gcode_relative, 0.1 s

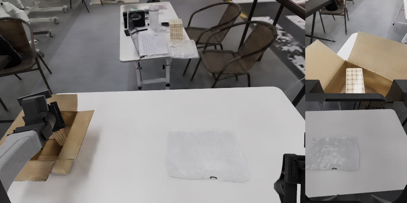R 332 -257 228, 74 -2 -67, -1 -100 2, 58. L 607 448 83, 75 41 -52, 48 -88 0, 40. Camera 157 23 655, 72 6 -70, 5 -100 -3

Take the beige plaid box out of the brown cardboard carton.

T1 G91 G1 X0.0 Y0.0 Z0.0 A0.0 B0.0 C0.0 S57.5
T2 G91 G1 X0.0 Y0.0 Z0.0 A0.0 B0.0 C0.0 S34.2
